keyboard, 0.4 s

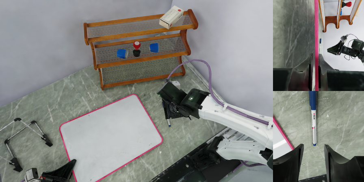R 164 689 198, -4 95 31, 99 -1 16, 36. L -273 698 -11, 22 10 97, 14 -99 8, 5. Camera 767, 0 91 42, 100 0 0

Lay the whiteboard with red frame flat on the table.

R> a5 f30 w14 z6 L> a1 f1 l1 z49
